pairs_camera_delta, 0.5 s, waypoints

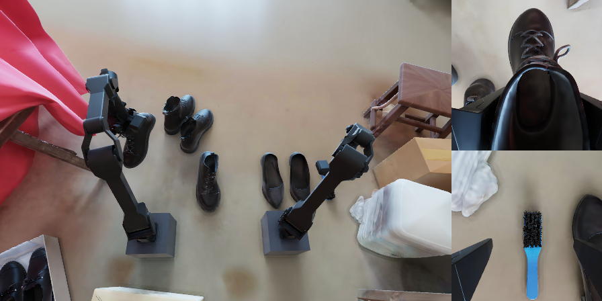R 459 115 1024, 7 75 65, -100 6 3, 86. L -379 -92 969, -2 44 90, -92 -36 15, 55. Camera 1085, 1 -46 -89

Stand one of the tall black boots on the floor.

R: position x=+0 y=+0 z=+0 rotation rx=+0.0 ry=+0.0 rz=+0.1 grip=-1 | L: position x=+18 y=+131 z=+46 rotation rx=-19.5 ry=-12.5 rz=-14.9 grip=-40
